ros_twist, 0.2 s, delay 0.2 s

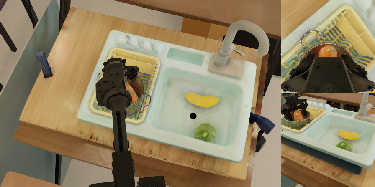R 333 140 67, 31 8 -95, 75 -63 19, 48. Camera 4 -12 768, 41 13 -90, 30 -95 0

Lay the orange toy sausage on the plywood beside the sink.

twist: {linear: {x: 0.000, y: 0.001, z: 0.002}, angular: {x: 0.01, y: -0.01, z: 0.01}}
gripper: {position: 0.000}
